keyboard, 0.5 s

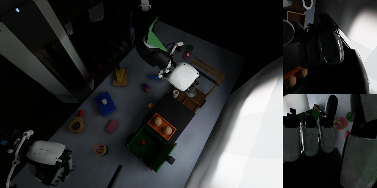R -282 567 -53, 4 94 -35, -99 0 -10, 35, tips 39 97 68, 40 38 74, 23 74 8, 39 72 -5, 53 72 -17. L 161 571 320, 0 100 -1, 81 0 -58, 44, tips 29 -107 73, 30 -38 76, 19 -74 9, 32 -73 -5, 47 -73 -20. Camera 717, 0 91 41, 100 0 0

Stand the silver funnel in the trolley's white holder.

R> z5 L> d3 f3 s15 e2 x44
